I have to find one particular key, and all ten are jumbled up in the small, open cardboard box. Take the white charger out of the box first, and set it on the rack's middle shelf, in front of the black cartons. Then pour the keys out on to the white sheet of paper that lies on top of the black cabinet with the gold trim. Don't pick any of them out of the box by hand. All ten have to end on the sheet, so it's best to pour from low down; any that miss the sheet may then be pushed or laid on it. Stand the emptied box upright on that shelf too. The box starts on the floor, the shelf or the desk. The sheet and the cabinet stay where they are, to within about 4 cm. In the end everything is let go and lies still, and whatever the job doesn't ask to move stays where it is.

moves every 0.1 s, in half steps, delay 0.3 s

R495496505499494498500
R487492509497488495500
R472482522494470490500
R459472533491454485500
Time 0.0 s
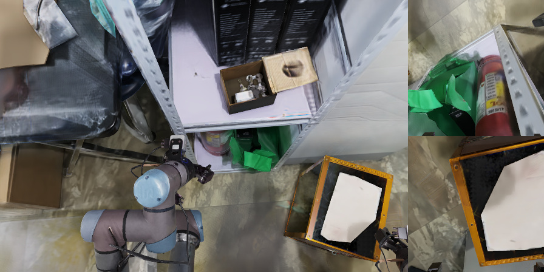C573 R623736246525587542414500551088 L480737302525588541414501551088

R440458549487432476494
R422448563483414469494
R409438574483400463490
R402432581482390458490
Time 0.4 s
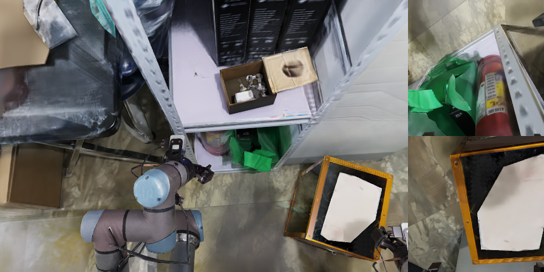C573 R620734248523587543409504542088 L480737302525588541414501551088

R395428583480384456490
R392428584481382454493
R388426585483380452491
R388428585484380451493
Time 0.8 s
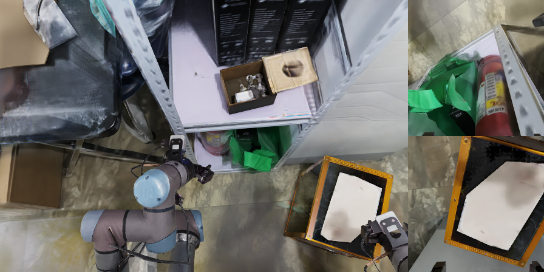C573 R610727256519587545402519503081 L480737302525588541414501551088

R386428585486380449491
R384428584486380447493
R384428584488380448491
R382428584489380446493
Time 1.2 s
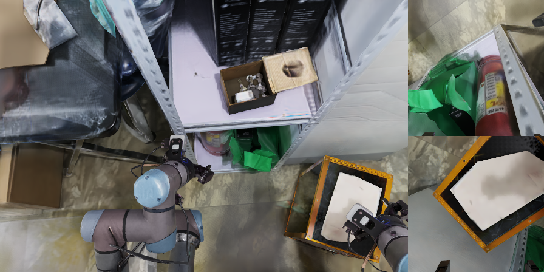C573 R597718266513588546418536455073 L480737302525588541414501551088

R383428582491380446491
R381428581493380445493
R381428581493380445493
R381430581495380445494
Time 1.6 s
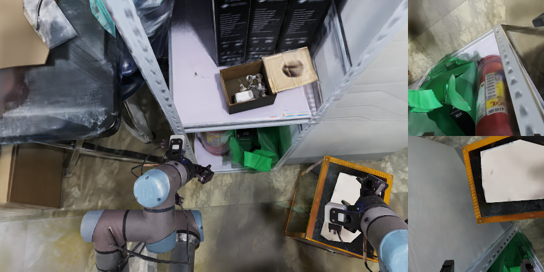C573 R584710276509588547459546421066 L480737302525588541414501551088

R379430581496380443500
R379430581498380444500
R377432581500382442500
R377432579500382442500
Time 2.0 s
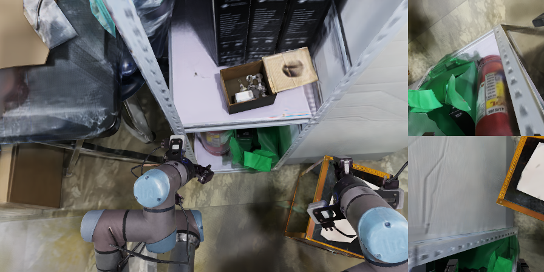C573 R570701286505588548513547413060 L480737302525588541414501551088

R377434579502382443500
R376434576502382443500
R378436575504384443500
R381438573506384444500
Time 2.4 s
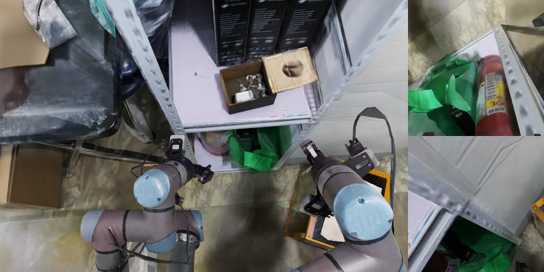C573 R555693296502587549563537432058 L480737302525588541414501551088

R391446565506396450500
R403452558507406454500
R423464545505428464500
R442472533505446472500
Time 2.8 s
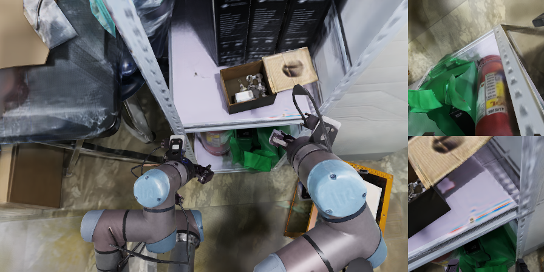C573 R541685305498586550594519471058 L480737302525588541414501551088

R462482521502466482500
R476490513500480490500
R488494507501488494500
R493498504500494498500
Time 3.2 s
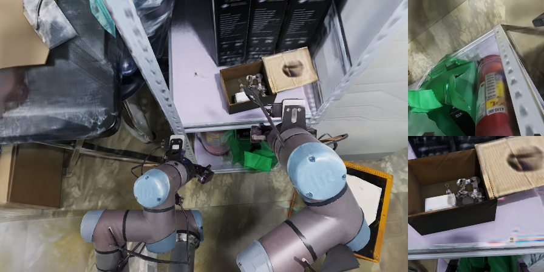C573 R531680311495586551600504504058 L480737302525588541414501551088

R496500501
hold
hold
hold
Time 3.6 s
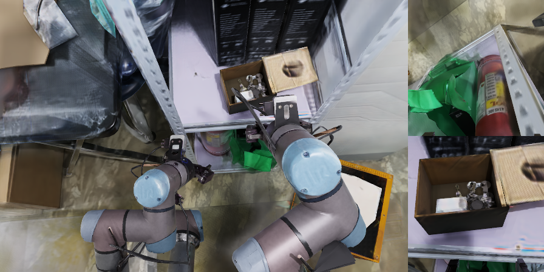C573 R529679312495586551599500510058 L480737302525588541414501551088

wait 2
R496500509
R492498516500498500500
R478496540502494500500
R467492558504490501500
R456492578504488499500
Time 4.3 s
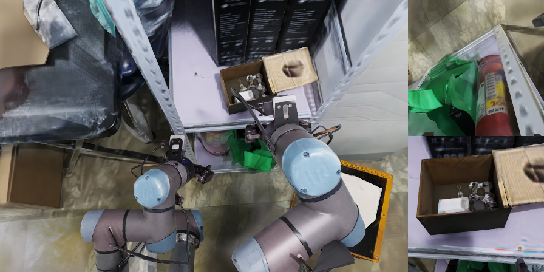C573 R528679312494586551599500511058 L480737302525588541414501551088

R449492590504486499500
R445496596504486501500
R445500597502488500500
R451510587498490500500
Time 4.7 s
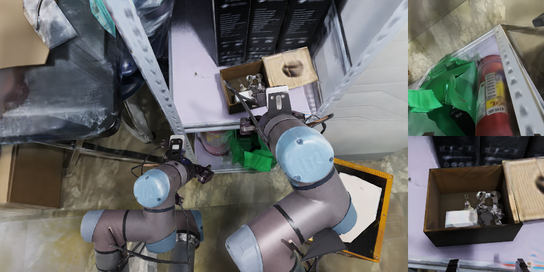C573 R524679318492585552599500515058 L480737302525588541414501551088

R458518578494494499500
R469532558488496497500
R479540542486498497500
R489546528486500497500
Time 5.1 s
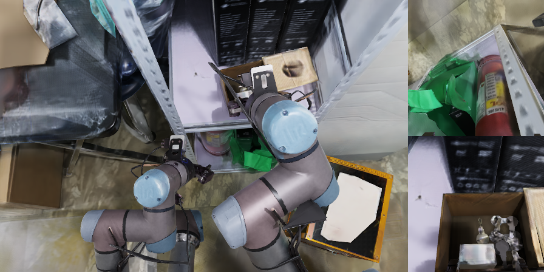C573 R518679330489585552598500520058 L480737302525588541414501551088

R494548517486500497500
R500544510488500497500
R501540504490500498500
R501530502492500498500
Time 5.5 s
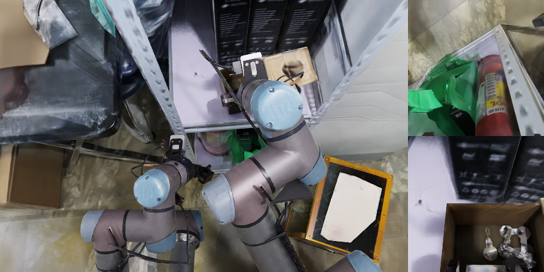C573 R514683335490587548598500521058 L480737302525588541414501551088

R502524500
R502514500496502499474
R504506501498502500474
R504502501498502500474
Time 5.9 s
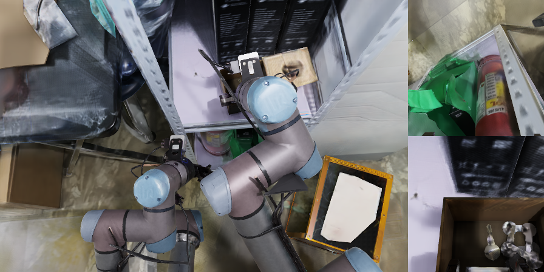C573 R514688336490589544598500521058 L480737302525588541414501551088

hold
R504500501500500500482
R502500500500500500486
R502494500502500500486
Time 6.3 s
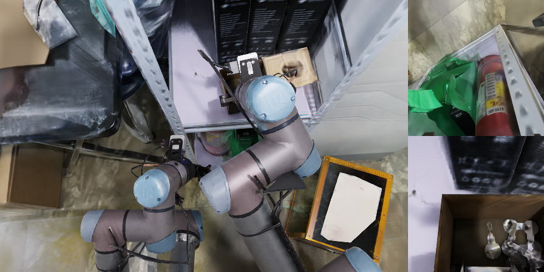C573 R514689336491590543598500521048 L480737302525588541414501551088

R502488500504500501486
R502468500510500502490
R502450499516500504490
R503428497527500507490
R501410496535500509490
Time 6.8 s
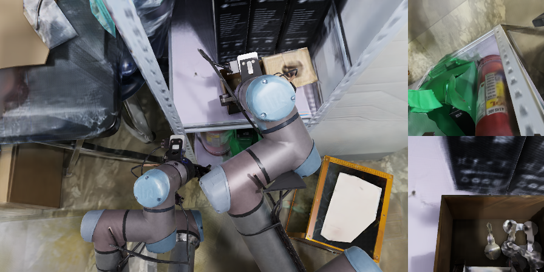C573 R514689336491590543598500521046 L480737302525588541414501551088

R502400492541500508490
R502394490545500509490
R502410490539500508490
R502424490533500506490
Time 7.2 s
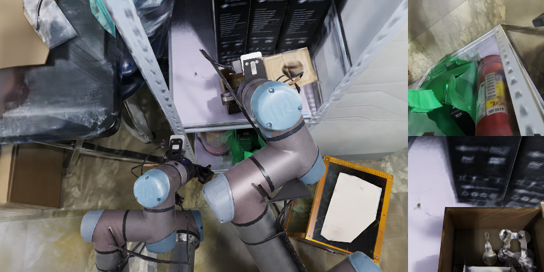C573 R514682337489585551598500521046 L480737302525588541414501551088

R502450492521500505490
R501468494514500503490
R501482494508500502490
R501490496
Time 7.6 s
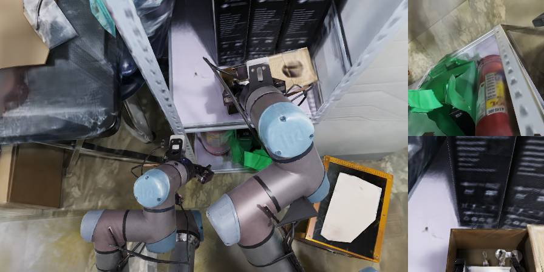C573 R514671336486575565598500521046 L480737302525588541414501551088

R499494496
R499496498
hold
hold
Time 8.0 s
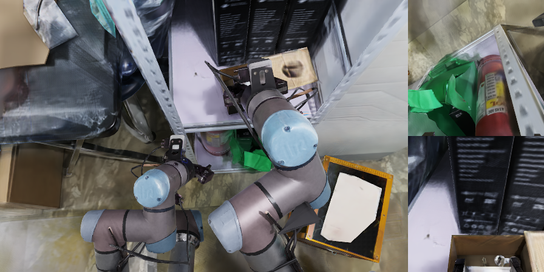C573 R515668335485572568598500521046 L480737302525588541414501551088

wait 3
R509500496498500500490
R517502490496500499490
R539504477490498498490
R560502466488498497490
R585510457483496496490
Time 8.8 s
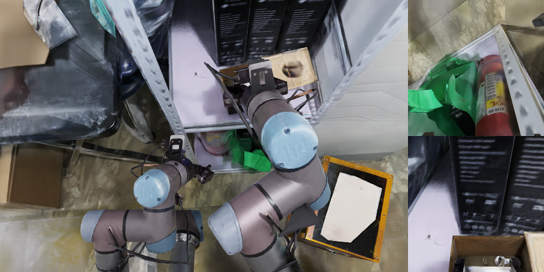C573 R514668335485572568598500521046 L480737302525588541414501551088

R603518450477496494490
R604534456472494495490
R600548461468494494490
R578562478468496494490
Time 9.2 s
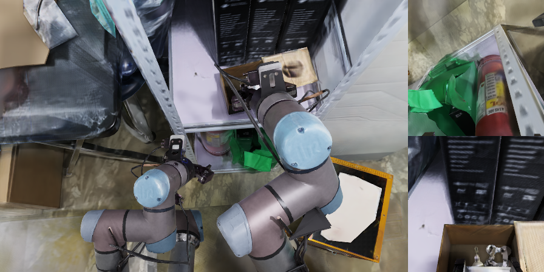C573 R521669331486575564598500522046 L480737302525588541414501551088

R558572492471496493490
R536578505473498493490
R520578511477500494490
R509570515483500496490
